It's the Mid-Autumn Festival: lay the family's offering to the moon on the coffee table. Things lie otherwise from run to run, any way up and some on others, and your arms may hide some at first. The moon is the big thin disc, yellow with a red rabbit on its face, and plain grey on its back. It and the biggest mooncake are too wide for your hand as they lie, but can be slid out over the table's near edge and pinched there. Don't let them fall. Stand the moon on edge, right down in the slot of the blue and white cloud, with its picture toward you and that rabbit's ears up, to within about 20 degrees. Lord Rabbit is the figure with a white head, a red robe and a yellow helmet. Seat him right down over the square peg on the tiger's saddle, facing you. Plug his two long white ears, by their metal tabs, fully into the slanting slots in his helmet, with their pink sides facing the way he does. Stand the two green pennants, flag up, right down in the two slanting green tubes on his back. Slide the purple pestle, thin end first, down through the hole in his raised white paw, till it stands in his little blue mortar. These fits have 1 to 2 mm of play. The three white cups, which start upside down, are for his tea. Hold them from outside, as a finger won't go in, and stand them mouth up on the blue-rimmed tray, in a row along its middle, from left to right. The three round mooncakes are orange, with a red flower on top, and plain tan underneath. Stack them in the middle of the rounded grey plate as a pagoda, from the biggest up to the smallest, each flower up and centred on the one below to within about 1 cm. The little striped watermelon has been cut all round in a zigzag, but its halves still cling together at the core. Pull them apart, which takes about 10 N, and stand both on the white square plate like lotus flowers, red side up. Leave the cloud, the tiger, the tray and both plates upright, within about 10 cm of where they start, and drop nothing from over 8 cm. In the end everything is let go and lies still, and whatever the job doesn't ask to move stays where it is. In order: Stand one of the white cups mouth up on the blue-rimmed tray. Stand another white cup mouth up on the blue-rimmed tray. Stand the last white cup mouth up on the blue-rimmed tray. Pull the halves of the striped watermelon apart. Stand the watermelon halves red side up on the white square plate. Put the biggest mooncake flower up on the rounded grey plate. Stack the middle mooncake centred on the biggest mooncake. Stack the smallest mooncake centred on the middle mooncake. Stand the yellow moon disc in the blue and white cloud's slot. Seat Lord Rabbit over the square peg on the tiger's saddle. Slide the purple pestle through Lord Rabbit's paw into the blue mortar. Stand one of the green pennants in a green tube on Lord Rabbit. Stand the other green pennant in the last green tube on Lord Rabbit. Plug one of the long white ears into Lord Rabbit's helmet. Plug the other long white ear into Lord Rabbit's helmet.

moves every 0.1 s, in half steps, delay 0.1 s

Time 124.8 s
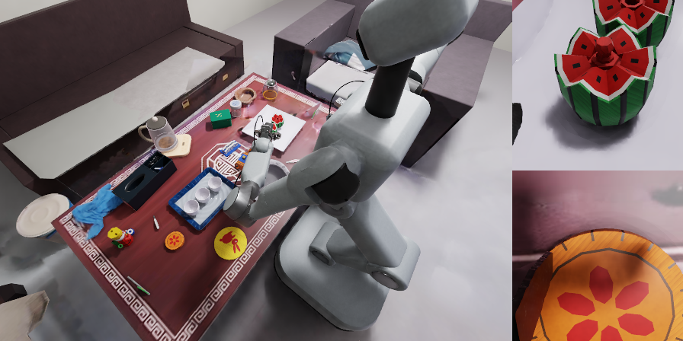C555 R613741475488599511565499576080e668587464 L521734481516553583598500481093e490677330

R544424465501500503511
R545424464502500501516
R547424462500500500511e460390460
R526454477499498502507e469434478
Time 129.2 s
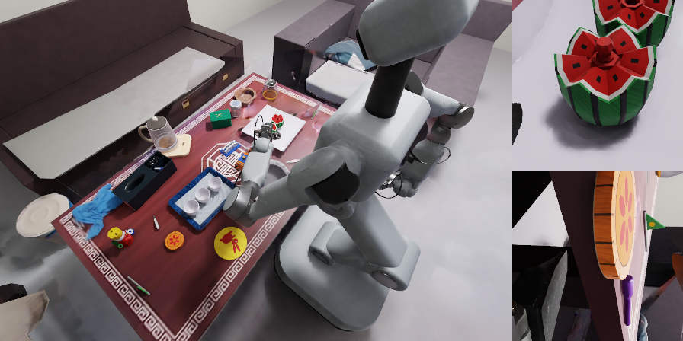C555 R635750441446526580489403524061e691645414 L521734481516553583598500481093e490677330

R513510500510494495500
R504506499507496498500e500506473
R504504501e503500478
R507502504
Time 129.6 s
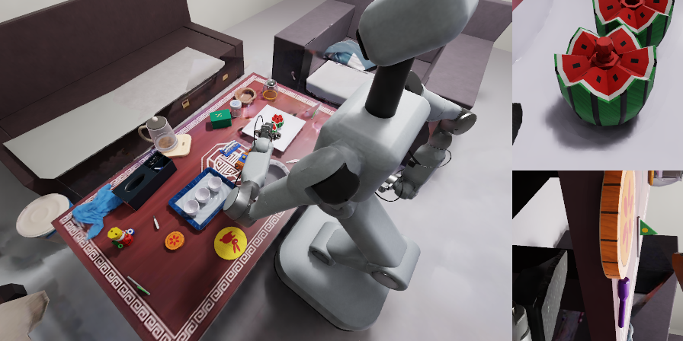C555 R637751441444523580487403519061e691646409 L521734481516553583598500481093e490677330

R503502503
hold
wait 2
R485508521
R470512543
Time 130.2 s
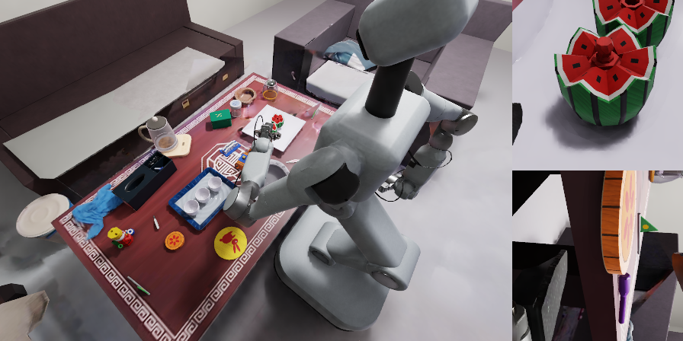C555 R636752442445524580486403520061e691646408 L521734481516553583598500481093e490677330

R461510557502500501492e498504493
R466510550501500503492e500504481
R480506538499504502494
R482504530
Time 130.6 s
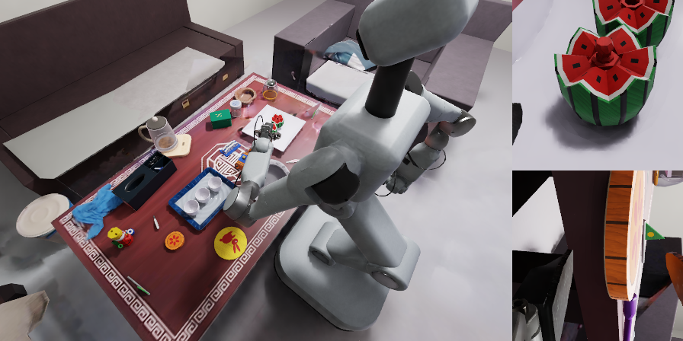C555 R630754451444524580487403520054e691647408 L521734481516553583598500481093e490677330

R480502525
R482504524e500506481
R486504519e499504475
R498500514
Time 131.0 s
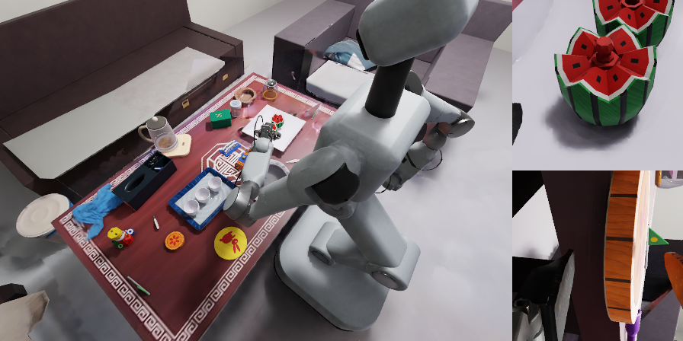C555 R627756456445524580487403520053e690648407 L521734481516553583598500481093e490677330

R495500511
R493502508
R490500512e498504485
R492500512e499504483
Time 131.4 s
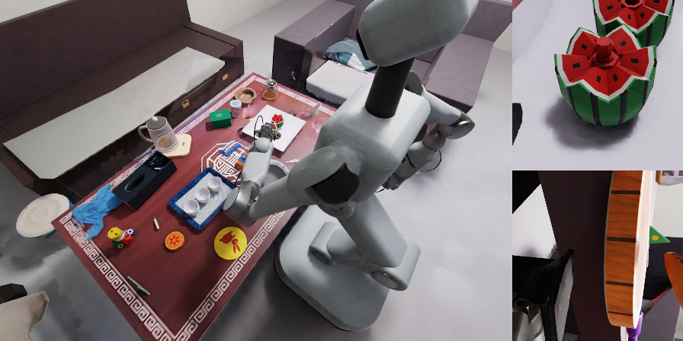C555 R625756458444524579487403520053e690649406 L521734481516553583598500481093e490677330

R495500511
R496500505
R495498503502500501460
R497498501502500501460
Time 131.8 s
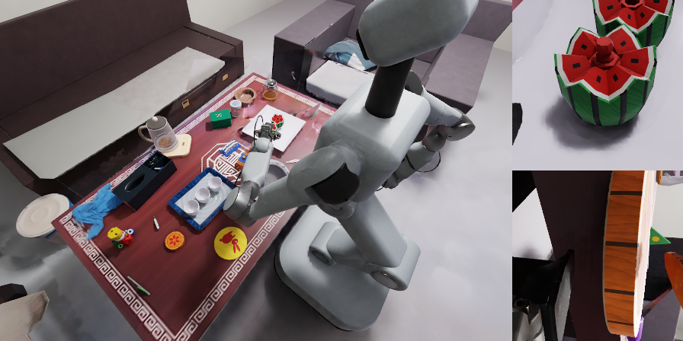C555 R625756459445524580487403520041e690649404 L521734481516553583598500481093e490677330

R499500502500500500464
R500502500500500500483
R501504498498500499484
R503504499498500499484
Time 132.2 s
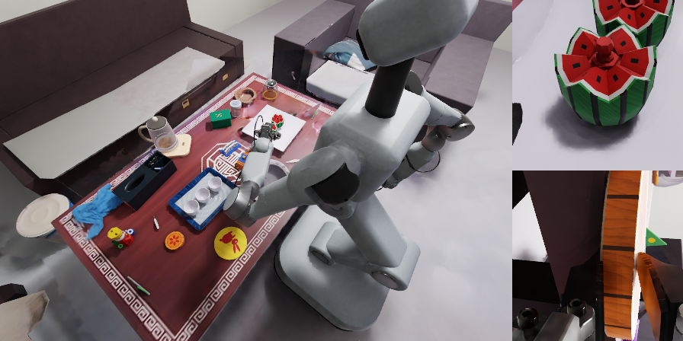C555 R624756459444523580487403519022e690648405 L521734481516553583598500481093e490676328

R503504499498500499484
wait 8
R501492498 L484500476497500501500
R501478498 L467502452496500501500
R501482498 L472500462
R495482494500498500486 L476498463498500499500
R492476493500498500487e511478493 L475496452496500499500
